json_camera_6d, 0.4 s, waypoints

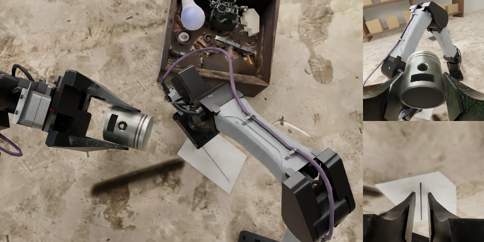R 47 49 880, -17 22 96, 78 -57 26, 18. L -88 10 533, 94 25 -24, -28 96 -7, 57. Camera 866, 17 -22 -96
{"right": {"position": [0.047, 0.049, 0.880], "rotation": [-0.609, -0.790, 0.074, 0.776, -0.573, 0.264], "gripper": 0.018}, "left": {"position": [-0.088, 0.010, 0.533], "rotation": [-0.209, -0.136, -0.968, -0.278, 0.958, -0.075], "gripper": 0.057}}

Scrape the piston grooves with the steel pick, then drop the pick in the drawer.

{"right": {"position": [0.047, 0.054, 0.886], "rotation": [-0.603, -0.794, 0.076, 0.779, -0.566, 0.270], "gripper": 0.016}, "left": {"position": [-0.087, 0.010, 0.534], "rotation": [-0.206, -0.137, -0.969, -0.278, 0.958, -0.076], "gripper": 0.015}}
